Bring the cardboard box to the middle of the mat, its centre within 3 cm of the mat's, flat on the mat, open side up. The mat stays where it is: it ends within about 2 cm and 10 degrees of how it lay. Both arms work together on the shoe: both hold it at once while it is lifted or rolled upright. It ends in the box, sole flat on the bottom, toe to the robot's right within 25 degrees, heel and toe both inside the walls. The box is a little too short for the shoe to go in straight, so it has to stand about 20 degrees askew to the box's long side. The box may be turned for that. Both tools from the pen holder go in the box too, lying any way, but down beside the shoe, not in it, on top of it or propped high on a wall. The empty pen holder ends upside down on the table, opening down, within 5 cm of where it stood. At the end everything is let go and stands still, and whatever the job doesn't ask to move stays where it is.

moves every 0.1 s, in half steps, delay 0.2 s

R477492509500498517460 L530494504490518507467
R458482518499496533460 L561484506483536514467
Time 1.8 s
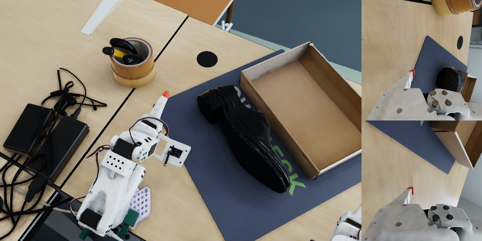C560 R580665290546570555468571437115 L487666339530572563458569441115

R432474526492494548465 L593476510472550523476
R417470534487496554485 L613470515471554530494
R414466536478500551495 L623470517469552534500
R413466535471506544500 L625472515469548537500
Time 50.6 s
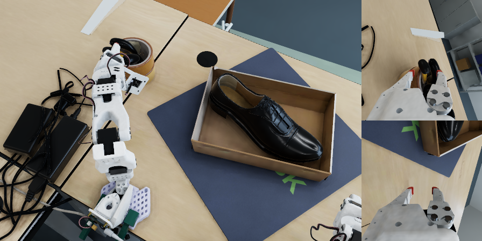C560 R574655293533581549461558429029 L457654380484549586443567451038

L502500513
L503494506
L503494503
L503494503
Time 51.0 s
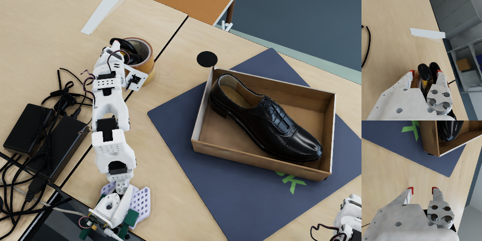C560 R574655293533581549461558429029 L456656384484549586443566451039

L503494503
L504496501
L504496501
L504496501
L503496503
L504496501
L504496501
L504496501
L504496501
L504496501501502501461
L503494503501502501461
L504498501501502501474
L503500500499502501480
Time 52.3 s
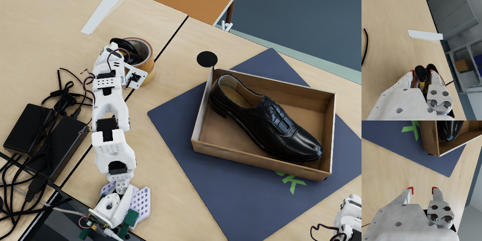C560 R574655293533581549461558429029 L456655384484547587443568453024

L503500500499502501480
L503500500499502501480
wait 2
L501488499
L497480497499500501490
L490462493501496501490
L486452489501494501490
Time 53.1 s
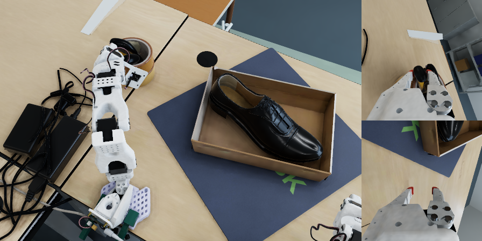C560 R574655293533581549462558429029 L456655384484548586443567452021

L474440483504490501490
L473432479507488501490
L480420483509490503490
L484414487507494504490
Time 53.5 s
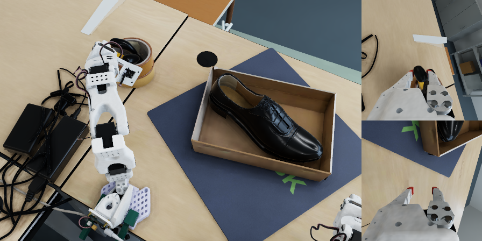C560 R574655293533581549462558429029 L452649381479552583447565446021

L491420492509496503490
L496434496507498501490
L501460499506500503490
L501484499
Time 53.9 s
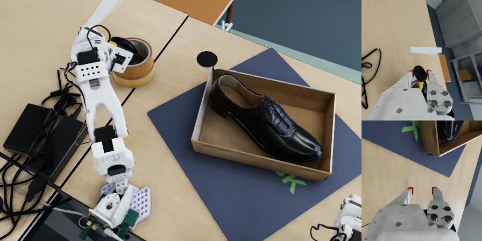C560 R574655293533581549462558429029 L449633378474550583449566445021

L503494500
L503494500
L503494500
L503494500
L503492500
L503494500
L503492500
L503492500
L503492500
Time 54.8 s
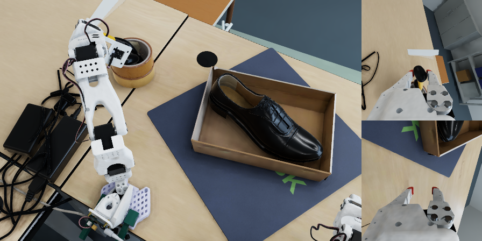C560 R574655293533581549462558429029 L448631378474549583449566445021

L504492499
L504492499
L529500484497504489490
L558506470493506479490
L590510454485512469490
L611512441481516462490
L614516438478520465490
L615518436473524468490
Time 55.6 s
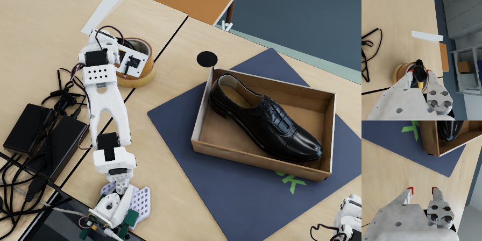C560 R574655293533581549462558429029 L460635371487562578458568439021

L612520436470526474490
L609522436469528478490
L605524438467528485490
L602526438467528491490
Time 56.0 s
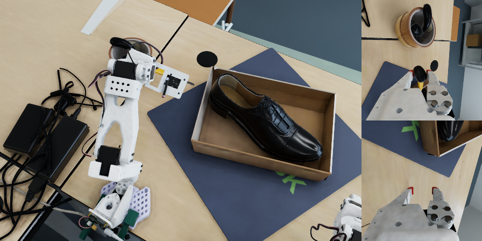C560 R574655293533581549462558429029 L484640358514578561462561430021

L601530439465528496490
L600530441467524502490
L586534449473518505490
L569540458480514506490
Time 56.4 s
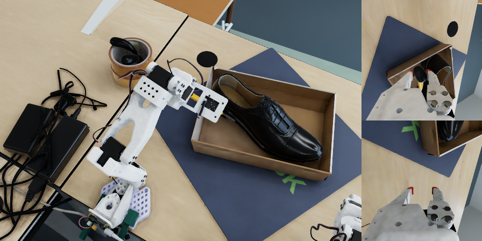C560 R574655293533581549462558429029 L505647346527590535451544425021

L541550473489508506490
L521554487494504503490
L506554491
L504548493
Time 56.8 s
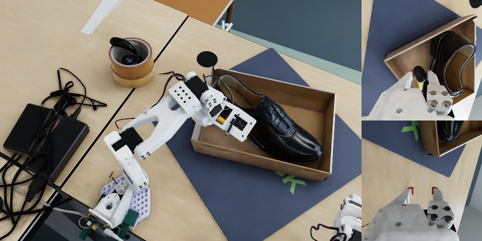C560 R574655293533581549462558429029 L516656339525594521444532424021

L501542499500500500490
L501536501
L499530504499498501490
L496528501496496504490
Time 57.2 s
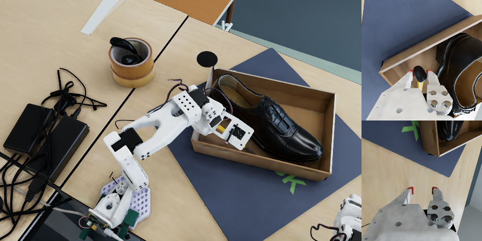C560 R574655293533581549462558429029 L518665340527594522445533424021

L496522496496498504490
L496516493494500506490
L496512493494502506490
L498510493496502504490
